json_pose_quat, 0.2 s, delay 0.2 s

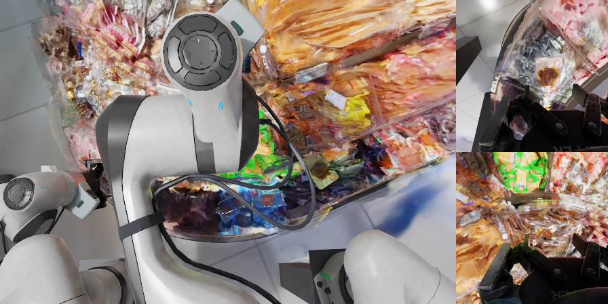R 418 31 1274, 47 1 -88, 2 100 3, 79. L 302 366 814, 25 -23 -94, 97 0 26, 78. Camera 78 9 1852, 28 -1 -96, -4 -100 0
{"right": {"position": [0.418, 0.031, 1.274], "rotation": [0.244, 0.015, 0.970, 0.010], "gripper": 0.079}, "left": {"position": [0.302, 0.366, 0.814], "rotation": [0.173, 0.707, 0.686, 0.012], "gripper": 0.078}}

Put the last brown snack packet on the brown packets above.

{"right": {"position": [0.396, 0.022, 1.278], "rotation": [0.226, 0.016, 0.974, -0.004], "gripper": 0.078}, "left": {"rotation": [0.172, 0.707, 0.686, 0.013]}}
